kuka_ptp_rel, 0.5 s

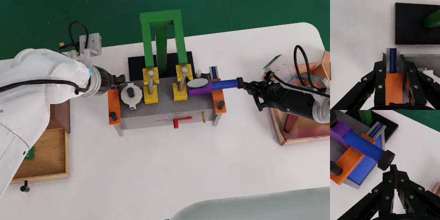R joints 99 -38 -92 64 -56 -30 38, 593 -222 186, 55 44 -71, 63 -78 1, 0. L joints -116 77 101 -41 91 57 -124, 635 144 174, 39 -10 -92, 3 -99 13, 23. Camera 253 27 980, 34 -3 -94, -8 -100 0

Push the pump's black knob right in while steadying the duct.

R: PTP_REL {A1 -1.34, A2 0.42, A3 2.98, A4 -4.14, A5 2.87, A6 -3.79, A7 -5.35}
L: PTP_REL {A1 0.15, A2 0.03, A3 0.08, A4 0.11, A5 -0.02, A6 -0.16, A7 0.06}
L: GRIP(0.0)
